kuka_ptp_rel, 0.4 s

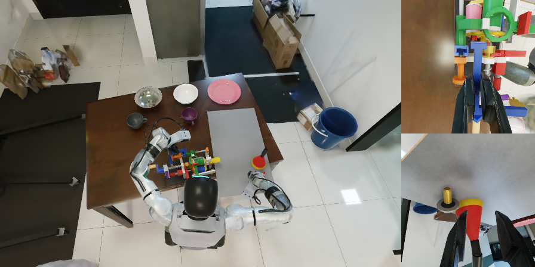R joints -55 -99 80 -17 -46 -13 32, 269 -263 82, 49 -2 -87, 40 89 21, 35. L joints -85 55 -66 20 -33 50 -77, 328 127 193, -1 -40 -92, -94 -31 14, 8. Camera -181 -16 1235, 51 3 -86, 7 -100 0

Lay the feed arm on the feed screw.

R: PTP_REL {A1 0.11, A2 4.76, A3 1.08, A4 4.45, A5 -1.86, A6 2.72, A7 8.05}
L: PTP_REL {A1 3.44, A2 -1.22, A3 -0.75, A4 -0.82, A5 1.65, A6 -2.11, A7 4.73}
L: GRIP(0.0)
